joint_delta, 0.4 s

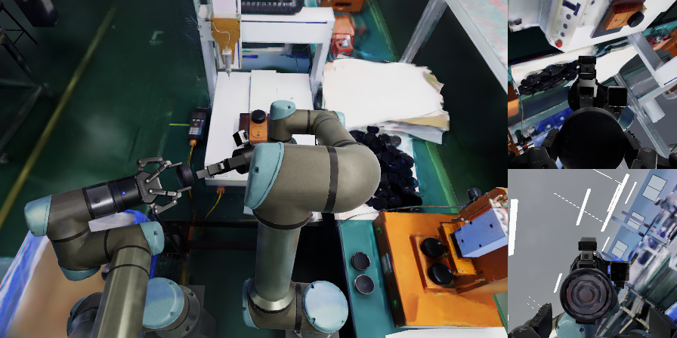R joints 87 -69 102 -7 -39 38, 303 116 335, -52 81 27, 33 48 -81, 88. L joints 102 -127 149 -164 -155 68, 274 156 366, 52 -82 -26, 79 34 51, 62. Camera -107 -27 993, 54 0 -84, 2 -100 1

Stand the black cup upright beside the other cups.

R510494500513510493500 L469526513424525458460
